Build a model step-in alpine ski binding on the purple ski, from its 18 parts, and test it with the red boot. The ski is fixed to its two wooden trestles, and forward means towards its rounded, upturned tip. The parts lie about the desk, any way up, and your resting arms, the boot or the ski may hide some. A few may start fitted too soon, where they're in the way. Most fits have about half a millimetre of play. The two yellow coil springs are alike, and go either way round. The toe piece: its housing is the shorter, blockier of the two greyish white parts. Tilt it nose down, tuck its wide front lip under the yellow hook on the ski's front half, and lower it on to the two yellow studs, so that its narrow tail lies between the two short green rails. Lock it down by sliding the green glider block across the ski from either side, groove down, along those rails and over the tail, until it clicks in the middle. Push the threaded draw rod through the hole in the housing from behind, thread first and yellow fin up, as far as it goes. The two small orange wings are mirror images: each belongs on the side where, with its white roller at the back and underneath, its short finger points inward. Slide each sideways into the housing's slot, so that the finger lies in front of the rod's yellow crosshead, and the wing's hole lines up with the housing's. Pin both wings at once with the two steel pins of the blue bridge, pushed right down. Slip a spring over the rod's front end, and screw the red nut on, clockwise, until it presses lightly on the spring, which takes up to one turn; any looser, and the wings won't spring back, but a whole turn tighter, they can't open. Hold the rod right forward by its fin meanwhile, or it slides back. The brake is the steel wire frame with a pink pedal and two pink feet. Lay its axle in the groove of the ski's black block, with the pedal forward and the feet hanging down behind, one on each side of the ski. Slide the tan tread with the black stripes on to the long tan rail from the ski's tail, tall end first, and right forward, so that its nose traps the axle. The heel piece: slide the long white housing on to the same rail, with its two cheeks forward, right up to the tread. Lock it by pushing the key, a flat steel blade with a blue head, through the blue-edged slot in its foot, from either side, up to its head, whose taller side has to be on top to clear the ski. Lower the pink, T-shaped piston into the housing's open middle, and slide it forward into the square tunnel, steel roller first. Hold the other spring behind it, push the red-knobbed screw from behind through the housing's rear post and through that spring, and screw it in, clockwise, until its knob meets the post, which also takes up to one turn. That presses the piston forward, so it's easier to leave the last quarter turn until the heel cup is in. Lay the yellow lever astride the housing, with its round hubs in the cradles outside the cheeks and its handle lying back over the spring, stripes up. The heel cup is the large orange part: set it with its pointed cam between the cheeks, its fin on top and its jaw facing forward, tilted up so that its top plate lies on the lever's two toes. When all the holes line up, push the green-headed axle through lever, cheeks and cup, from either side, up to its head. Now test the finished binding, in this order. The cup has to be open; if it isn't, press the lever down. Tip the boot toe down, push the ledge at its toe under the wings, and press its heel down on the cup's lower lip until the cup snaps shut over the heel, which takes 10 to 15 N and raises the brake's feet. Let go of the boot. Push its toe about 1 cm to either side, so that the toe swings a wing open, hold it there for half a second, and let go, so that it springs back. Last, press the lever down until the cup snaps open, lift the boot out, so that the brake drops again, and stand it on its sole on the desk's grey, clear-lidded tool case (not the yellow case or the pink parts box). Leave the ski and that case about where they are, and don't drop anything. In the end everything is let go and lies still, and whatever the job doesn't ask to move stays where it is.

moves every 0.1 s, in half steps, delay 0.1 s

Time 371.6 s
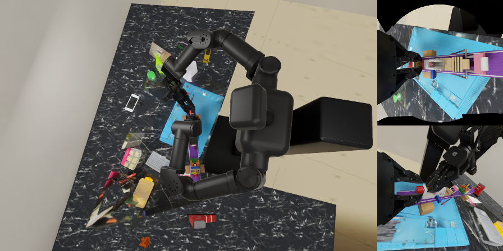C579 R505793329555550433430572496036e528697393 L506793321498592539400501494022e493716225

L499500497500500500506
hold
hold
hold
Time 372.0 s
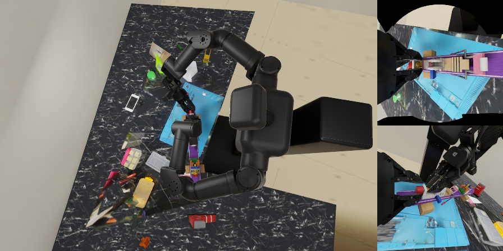C579 R505793329555550433430572496036e528697393 L506793321498592539400501494028e493715224

L499468487
L500436474
L491450485
L490482498
hold
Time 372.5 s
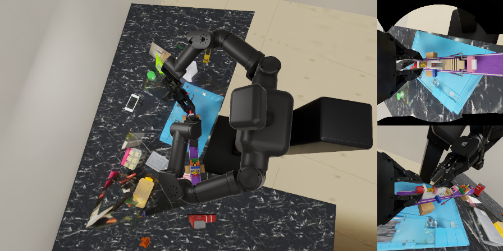C579 R505793329555550433430572496036e528697393 L506785318499592539400501494028e492712222

hold
R485482526
R467464551502500501500
R481454576518498510500
R508448588529494514500
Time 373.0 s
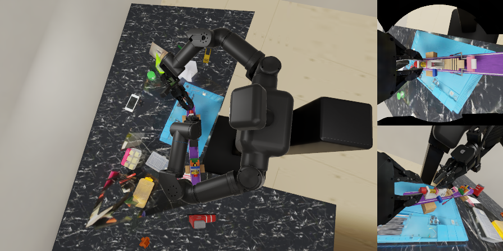C579 R503788338555554436429571499036e530692396 L506785318498592539400501494028e492712222

R519452582527492514500
R518468571523494512500
R520478561519496510500
R519484562521496511500
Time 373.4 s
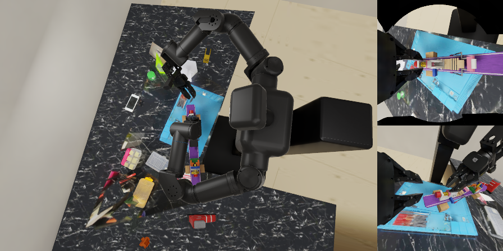C579 R507781353552569449424564508036e537679404 L506785318498592539400501494028e492712222

R521490568523494512500
R518492560520494509500
R519496558520496509500
R520498565523496512500
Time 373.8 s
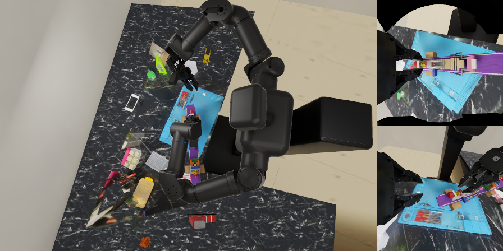C579 R511780367549580464419556515036e544673408 L506785318498592539400501494028e492712222

R523498560519496510500
R521500559520494509500
R522504566524494510500
R519504558519496510500
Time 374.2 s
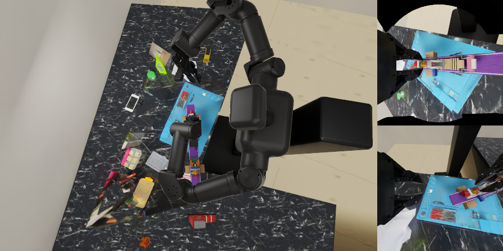C579 R515781380543588480414547520036e552669412 L506785318498592539400501494028e492712222

R521504557520496509500
R523508564522494509500
R521508557520496509500
R521512559520496509500
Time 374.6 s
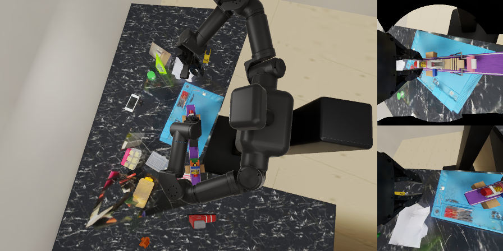C579 R519782393538592495411538524036e558667414 L506785318498592539400501494028e492712222

R521514563521494511500
R523514558520496509500
R524514556520496509500
R524518562522494509500e535512510
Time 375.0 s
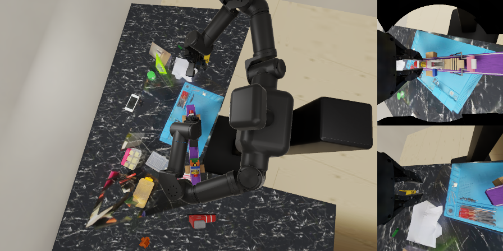C579 R523785406531595512407527525036e564667416 L506785318498592539400501494028e492712222

R526520557520496509500e533514510
R526524552518496508500
R523524560520494509500
R525526558520496509500
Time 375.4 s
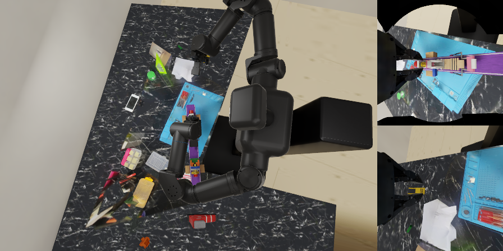C579 R527790420523593528405516525036e569670418 L506785318498592539400501494028e492712222

R527532555518496508500
R527538553519496506500
R529540549517498505500
R520528530510498502500
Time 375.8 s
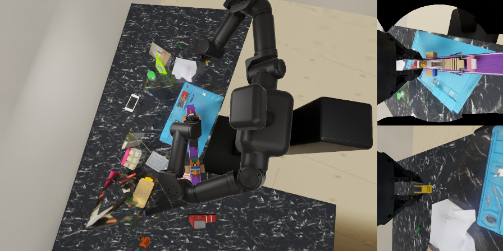C579 R531796431516590541403506524036e570673418 L506785318498592539400501494028e492712222

R516524524508498501500
R508524527509498504500
R514524523507498503500
R512520518507498503500
